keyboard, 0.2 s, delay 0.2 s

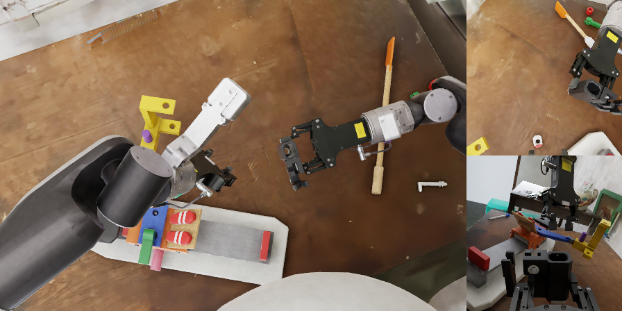R 106 826 247, -95 7 -30, -31 -28 91, 46. L -29 790 217, 36 86 36, 74 -3 -67, 37. Camera 979, 0 96 28, 100 0 0

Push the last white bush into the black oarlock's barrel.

R> x45 L> a4 f26 w3 k2 q2 j2 x1
